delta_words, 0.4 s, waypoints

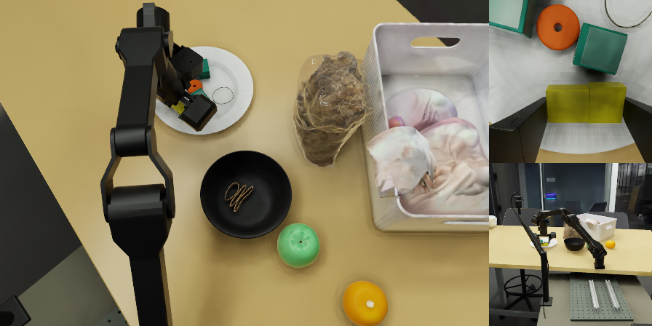R -128 730 411, 11 98 14, 78 0 -62, 56. Camera 764, 1 93 36, 100 -1 0

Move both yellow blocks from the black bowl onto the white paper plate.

R down 4 tipaway 0 open 15
